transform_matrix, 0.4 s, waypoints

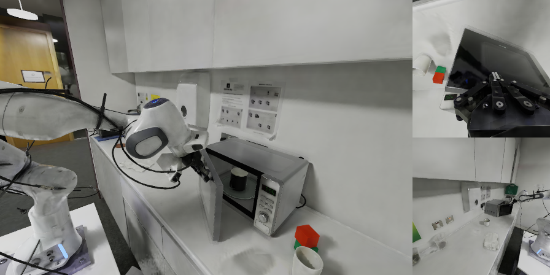R 472 -379 226, 51 -7 -86, 14 99 0, 0. Camera 97 -789 571, 64 71 -31, 75 -66 3
matrix: -0.846 0.144 0.513 0.472 0.126 0.990 -0.071 -0.379 -0.518 0.005 -0.856 0.226; gripper: 0.000

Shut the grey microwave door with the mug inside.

matrix: -0.857 0.106 0.504 0.513 0.093 0.994 -0.050 -0.418 -0.507 0.005 -0.862 0.213
